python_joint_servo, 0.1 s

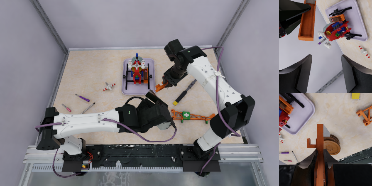R joints 25 94 96 -76 4 75, 300 -137 209, 26 5 -96, -74 -63 -23, 11. L joints -80 92 79 -38 -44 67, 208 -43 242, 76 -32 -56, -38 49 -79, 59. Camera -114 -18 855, 49 2 -87, 0 -100 -2
right.servo_j([0.444, 1.647, 1.669, -1.319, 0.071, 1.315])
right.gripper.move(0.011)
left.servo_j([-1.395, 1.614, 1.381, -0.663, -0.774, 1.177])
left.gripper.move(0.059)

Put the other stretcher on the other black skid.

right.servo_j([0.448, 1.651, 1.688, -1.322, 0.062, 1.321])
right.gripper.move(0.000)
left.servo_j([-1.432, 1.699, 1.476, -0.672, -0.862, 1.275])
